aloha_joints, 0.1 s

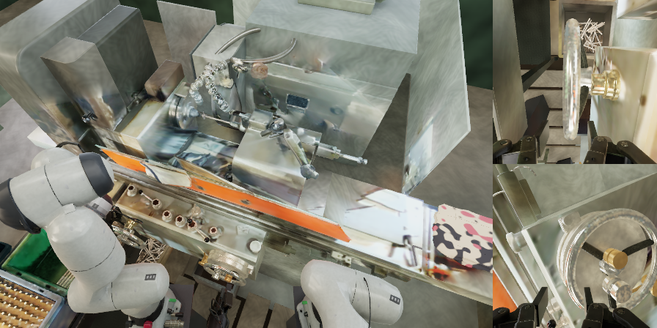R joints -19 -64 141 -128 -18 126 -98, 69 54 -17, 95 -14 -29, -20 45 -87, 44. L joints 9 14 26 -153 -34 157 -5, 298 535 20, 0 -14 -99, 95 -31 5, 48. Camera -146 -50 1169, 57 2 -82, 2 -100 -2
[0.149, 0.241, 0.452, -2.671, -0.600, 2.733, -0.086, 0.55, -0.326, -1.110, 2.463, -2.231, -0.309, 2.191, -1.704, 0.50]

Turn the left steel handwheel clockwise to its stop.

[0.254, 0.403, 0.467, -2.411, -0.562, 2.471, -0.026, 0.54, -0.326, -1.110, 2.463, -2.231, -0.309, 2.191, -1.704, 0.50]
